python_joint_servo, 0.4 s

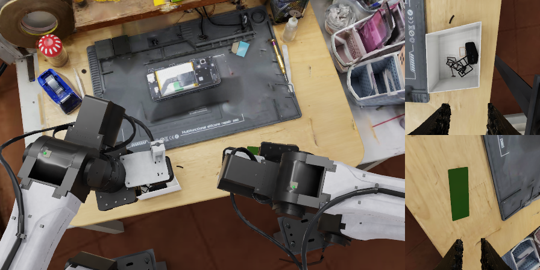R joints 61 58 40 -66 27 -12, 143 -140 108, 45 -14 -88, 83 -30 47, 17. L joints -29 66 59 -76 9 59, 158 125 154, 3 -19 -98, -100 -1 -2, 32. Camera -3 -2 868, 29 -2 -96, -23 -97 -5
right.servo_j([1.064, 1.007, 0.703, -1.144, 0.475, -0.202])
right.gripper.move(0.017)
left.servo_j([-0.504, 1.159, 1.028, -1.319, 0.154, 1.038])
left.gripper.move(0.032)

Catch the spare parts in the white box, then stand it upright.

right.servo_j([1.057, 1.015, 0.721, -1.171, 0.436, -0.224])
right.gripper.move(0.018)
left.servo_j([-0.499, 1.147, 1.040, -1.358, 0.168, 1.041])
